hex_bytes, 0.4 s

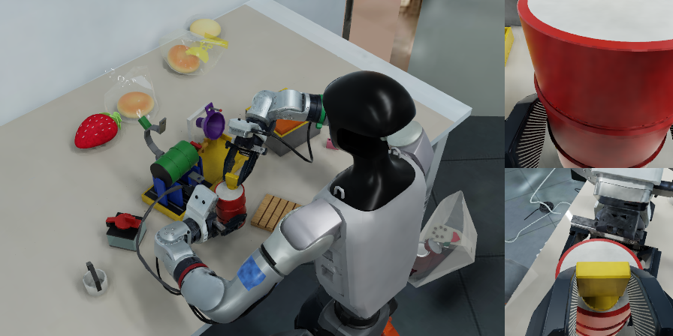R -40 931 877, -38 41 -83, -90 3 43, 27. L -45 1007 862, 70 21 68, 70 -4 -71, 65. Camera 1089, 0 72 70, 100 0 0

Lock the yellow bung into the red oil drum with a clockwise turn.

7E480A8007427F685FCCD8027FC8018BF8057E05F9
